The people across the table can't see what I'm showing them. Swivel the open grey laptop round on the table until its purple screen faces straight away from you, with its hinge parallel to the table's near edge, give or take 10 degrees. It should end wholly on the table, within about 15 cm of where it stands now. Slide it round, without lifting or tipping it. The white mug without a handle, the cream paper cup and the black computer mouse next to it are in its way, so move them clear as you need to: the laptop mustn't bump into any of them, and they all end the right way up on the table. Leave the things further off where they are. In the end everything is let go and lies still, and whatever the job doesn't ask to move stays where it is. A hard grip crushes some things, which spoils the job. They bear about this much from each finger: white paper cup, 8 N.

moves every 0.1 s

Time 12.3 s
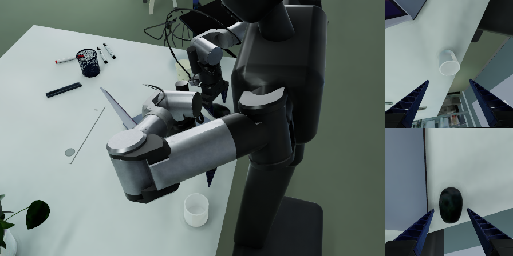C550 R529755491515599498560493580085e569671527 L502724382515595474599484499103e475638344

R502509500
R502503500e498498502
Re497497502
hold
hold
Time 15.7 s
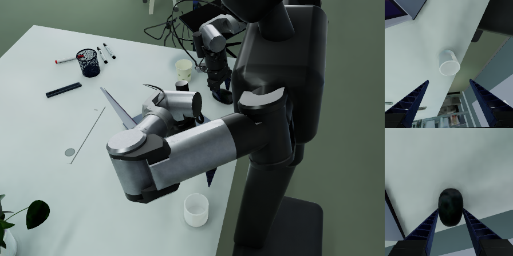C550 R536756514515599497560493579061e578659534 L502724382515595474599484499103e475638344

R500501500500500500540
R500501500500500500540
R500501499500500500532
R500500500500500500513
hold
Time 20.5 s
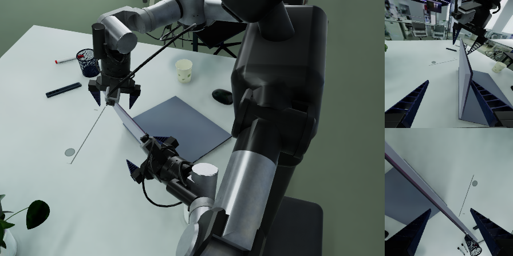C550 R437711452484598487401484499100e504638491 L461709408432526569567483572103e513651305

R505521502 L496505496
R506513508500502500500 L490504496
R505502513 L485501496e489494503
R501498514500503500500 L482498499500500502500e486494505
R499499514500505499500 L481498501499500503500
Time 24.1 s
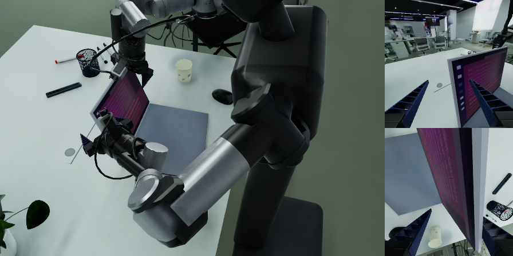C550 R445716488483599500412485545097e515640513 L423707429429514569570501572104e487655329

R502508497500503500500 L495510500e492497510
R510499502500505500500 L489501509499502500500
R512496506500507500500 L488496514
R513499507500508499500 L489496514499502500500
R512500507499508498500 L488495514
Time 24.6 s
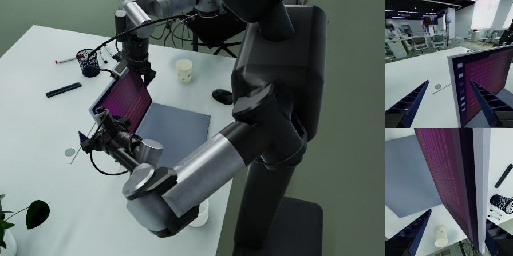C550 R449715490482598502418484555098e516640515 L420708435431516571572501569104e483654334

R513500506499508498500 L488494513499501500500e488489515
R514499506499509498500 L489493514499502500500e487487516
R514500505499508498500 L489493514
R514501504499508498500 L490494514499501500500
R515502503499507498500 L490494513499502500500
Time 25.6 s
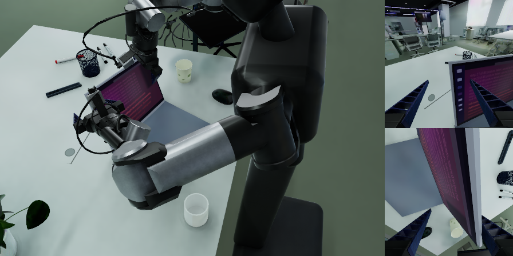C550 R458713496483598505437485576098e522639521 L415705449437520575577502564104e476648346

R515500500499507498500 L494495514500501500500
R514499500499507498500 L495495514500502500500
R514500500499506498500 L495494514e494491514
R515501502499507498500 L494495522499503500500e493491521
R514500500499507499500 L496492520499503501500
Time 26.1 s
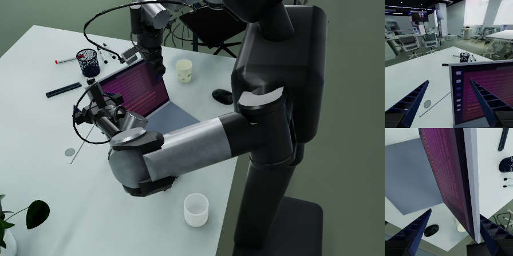C550 R463712498485599507449486585098e525639524 L414702457440520577579502561104e474646353

R513499498499506499500 L497495514
R514499499499506498500 L497496518499502499500e497497515
R514498498499507499500 L497494522499503500500e497496517
R515500499499507499500 L499492523
R514500497499506499500e505492505 L500495515500502500500
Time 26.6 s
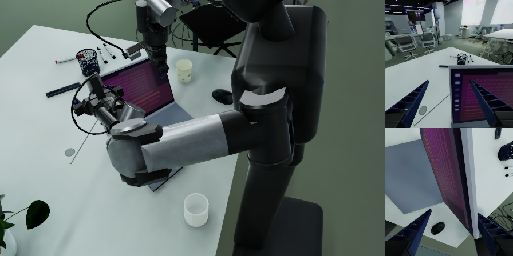C550 R468710499485599508460486590098e528638526 L414701464442522579581502559104e473644358

R515500496499507498500e504491504 L501495516
R515501496499507498500 L501494517500502500500
R514502496499507499500 L502494517500503500500
R514501496499507499500 L502495518499503500500e499497513
R515500496499507499500 L504494520500503500500
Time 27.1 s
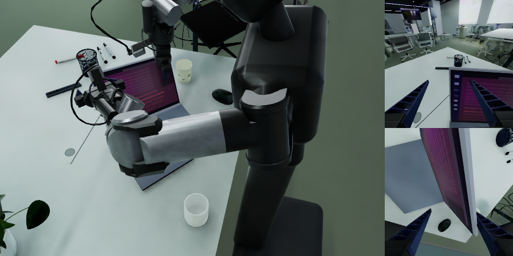C550 R474709499486599510475487596098e530635528 L415699472446523581583502555104e472643363

R512499494498505499500 L503495513
R511500495499503498500 L503497515e499498512
R497510500e496499497 L503503500
R485518502e492503494 L500510484
R485516504 L498512480
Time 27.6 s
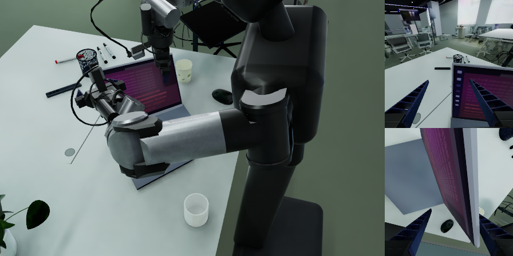C550 R473713499488599509478488597097e530635528 L416700471447522582584502554103e472644362

R490512504 L501510489
R494512503 L502509494
R497513502 L502509495
R497511502 L500506496
R498508501 L499504496
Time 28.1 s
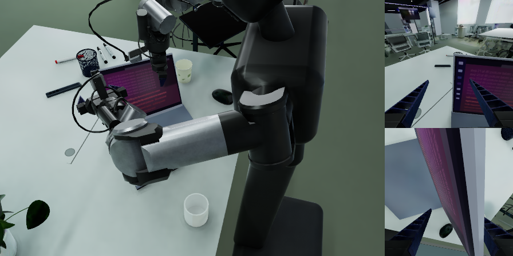C550 R470718501488599509479488597097e528638527 L417704468447523582584501554103e473647360

R498505501 L499502496
R498503501 L500501497
R499502501 L500500498
R499502501 L501500498
R498503501 L500501497
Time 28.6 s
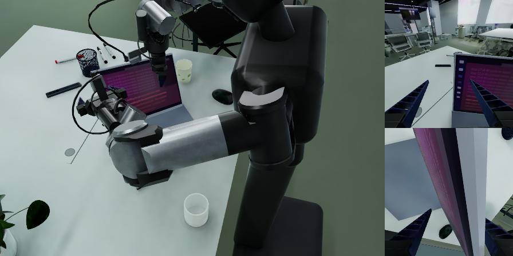C550 R470719501488599509479488597097e528638526 L417705467447522582584501554103e473647359

R498502501 L500501498
hold
R500499500 L500499499
R500498499
R500496500
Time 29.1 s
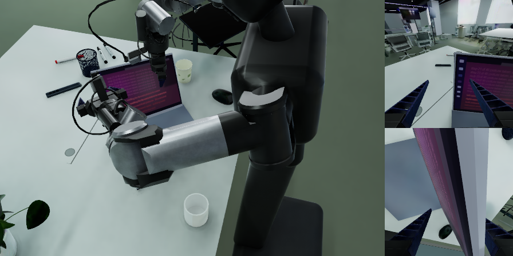C550 R470719501488599509478488597097e528638526 L417705466447523582584501554103e473647359

R500500500 L500500500
R500500500
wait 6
R505498496 L501508504500499502500
R510495491 L501515508500497505500
R511494491500502500500 L502512511499499503500
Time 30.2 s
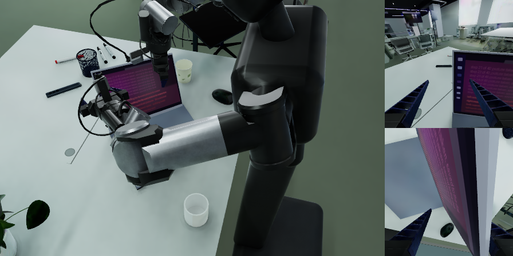C550 R472718499488599510480488597097e529638527 L417708469445520581583505556103e474650362

R509493493500503500500 L499503512
R509493496500505500500 L498496514499502500500
R511496496499507500500 L503497515499503499500
R513499496499507499500 L503496514500503500500
R512500494499507499500 L504494515500503500500
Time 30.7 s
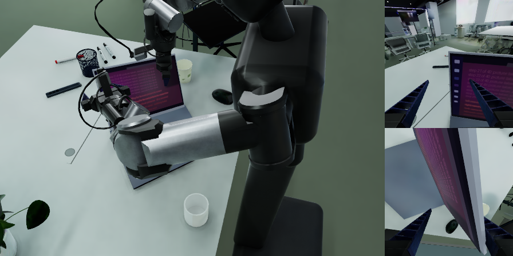C550 R476715499488599511490488599097e530636528 L418708474447522582585505553103e474651366

R513500494499508500500 L505494516500503499500
R513500494499507500500 L506494517
R513500493499507500500 L507494517500503500500
R513501492498508499500 L508494517500504500500
R513501491498508499500 L508495517500504499500
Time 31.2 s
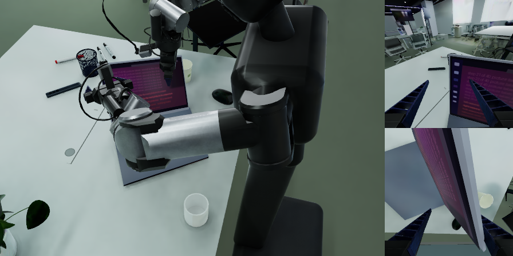C550 R481715498489598513509488599098e533636530 L421706482452523585587504548103e474649371

R514499491498508499500 L509494517500504499500
R514498490498507499500 L510494518500504499500e501498510
R513497491499508500500 L512493520501504500500
R512496490499508500500 L512494517501503500500
R512497490499507500500e501493501 L512494517500504499500
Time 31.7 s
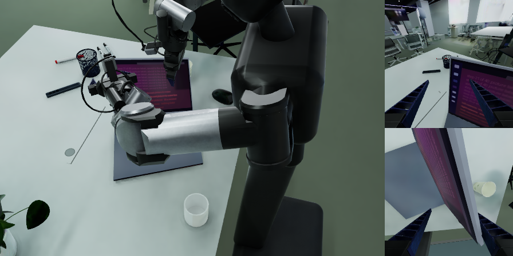C550 R487713496491598515525488596098e534635531 L425703489457523587590504544103e474649375

R511498490498507500500e501492501 L513495517500504499500
R511500489498508500500 L513495516500504499500
R511500489499508501500 L515495516500504499500
R512499488499507500500 L515494516501504499500
R511499488498507500500 L516495515501504500500
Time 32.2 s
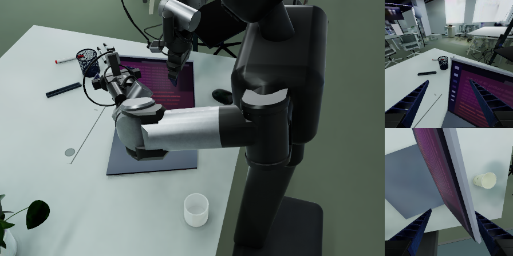C550 R491712494491598516536488593097e535633531 L428702493460524588591503541103e474647377

R515497484498512500500 L521494521501506500500e502500511
R513498484498508500500 L520493519501506499500
R510498487499507500500e497493498 L531492530501508499500e503499515
R509498487499507501500e496492498 L525492522501506499500
R509497488499507501500 L529491526501507499500e502496514
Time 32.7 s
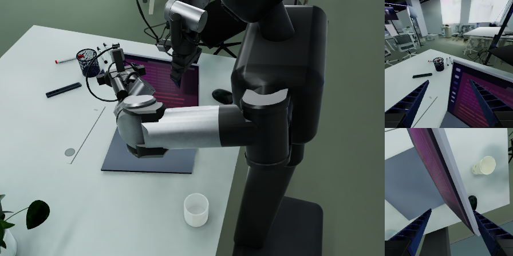C550 R497710489493598518555489583097e534631531 L435700499466524591594502535103e474647379

R507496488498506501500 L526492520501506499500
R504495489499506501500 L516496510500504500500
R504496490499505501500 L515497509500503500500
R503498491499503501500 L515498508500503499500
R499499494498501500506e498492499 L514497499
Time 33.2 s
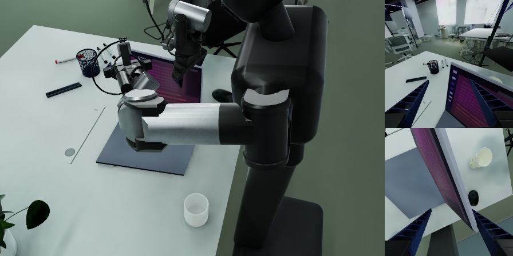C550 R499709487494598518563490577099e533630531 L441697502470523593595502531103e474645381

R497499496498499500506e499490499 L513495491
R496497499 L508494488
R497497501 L503494489
R497498501 L504495492
R498497501 L502495493
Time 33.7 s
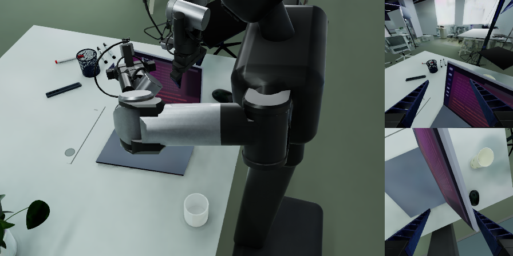C550 R499708486494598517563491577103e533628530 L444695497471523593596501529103e473641376

R498496501 L502495495
R498495501 L502495495
R498495501 L502495495
R498495501 L501495495
R498496501e499490499 L501495496
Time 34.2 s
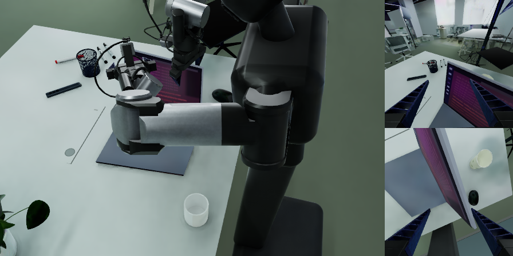C550 R498706487494598517563491577103e533626531 L445692495471523593596501529103e472638374

R498497501e499491499 L501497498
R499497501 L500497499
R500497500 L500497500
R499496501 L499496500
R500500500 L500500500
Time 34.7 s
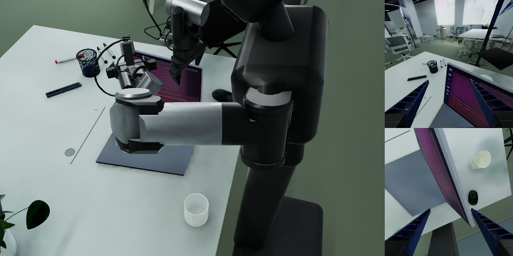C550 R498705487493598517563491577103e533624530 L445691495471523593596501529103e472637373

R500500500 L500500500
hold
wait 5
R500497499 L493498494501502497500
R500494499 L485495487502503495500
R500491499 L476494480502502494500
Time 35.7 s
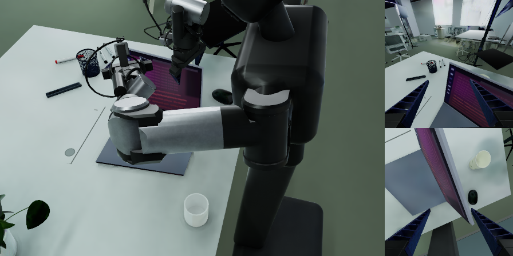C550 R498703486494598517562491578103e533623530 L442690492477523594597497525103e472641368

R500490499 L479494481501504493500
R500489499 L478494478500504492500
R500488499 L475493474500503492500
R496478503 L481492468497506491500
R493468507499501500500 L484492462493509490500
